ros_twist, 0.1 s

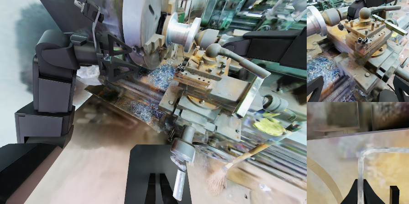R 647 -275 979, 6 21 -98, 83 -55 -7, 8. L 481 101 1198, 29 -89 -35, -95 -31 -1, 100. Base. Camera 220 26 1376, 50 2 -87, 1 -100 -1

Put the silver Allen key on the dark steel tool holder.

right_twist: {linear: {x: -0.006, y: -0.014, z: 0.005}, angular: {x: -0.08, y: 0.06, z: 0.02}}
right_gripper: {position: 0.000}
left_twist: {linear: {x: 0.000, y: 0.000, z: 0.000}, angular: {x: 0.00, y: 0.00, z: 0.00}}
left_gripper: {position: 0.099}
cmd_vel: {linear: {x: 0.000, y: 0.000}, angular: {z: 0.00}}
